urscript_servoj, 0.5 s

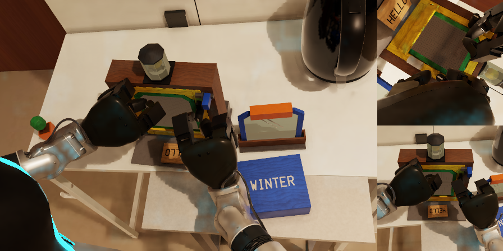R joints -21 -24 54 13 -64 31 -71, 328 -28 140, 85 46 -28, 0 51 86, 27, tips -30 65 127, -26 99 122, -56 44 54. L joints -40 58 -66 -9 78 19 30, 343 68 153, 86 -11 -50, 2 -97 25, 0, tips 5 84 126, 0 88 129, 43 41 59. Camera 22 -196 708, 44 27 -86, 21 -96 -20
servoj([-0.3620, -0.4270, 0.9383, 0.2328, -1.1236, 0.5430, -1.2358]) # right
rq_move(184) # right
set_thumb([-0.030, 0.065, 0.127]) # right
set_index([-0.026, 0.099, 0.122]) # right
set_middle([-0.056, 0.044, 0.054]) # right
servoj([-0.6949, 1.0174, -1.1458, -0.1577, 1.3649, 0.3261, 0.5307]) # left
rq_move(255) # left
set_thumb([0.005, 0.084, 0.126]) # left
set_index([0.000, 0.088, 0.129]) # left
set_middle([0.043, 0.041, 0.059]) # left

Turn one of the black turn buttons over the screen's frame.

servoj([-0.3701, -0.4151, 0.9341, 0.2571, -1.1170, 0.5357, -1.2517]) # right
rq_move(255) # right
set_thumb([-0.029, 0.075, 0.125]) # right
set_index([-0.025, 0.094, 0.120]) # right
set_thumb([0.005, 0.085, 0.126]) # left
